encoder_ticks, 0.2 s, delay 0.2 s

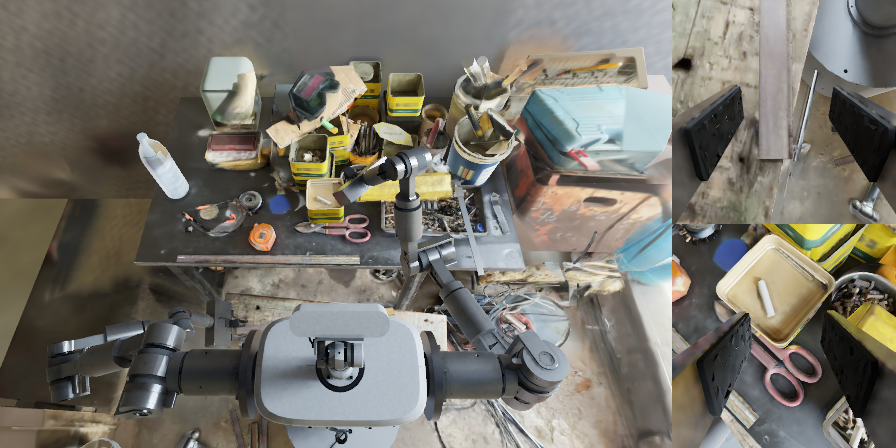R joints 166 -112 -91 -74 8 121 -17, 564 -12 224, 39 36 -85, 68 -73 0, 42. L joints -78 -31 150 -116 -33 32 29, 237 381 -271, 6 -48 -88, -99 -13 0, 55. Camera -109 -4 1235, 47 2 -88, 1 -100 -1
3933,769,1014,1207,2139,3421,1859,42,1157,1698,3752,729,1671,2409,2379,55

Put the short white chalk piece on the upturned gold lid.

3835,806,1052,1110,2024,3466,1836,42,1157,1698,3752,729,1671,2409,2379,54
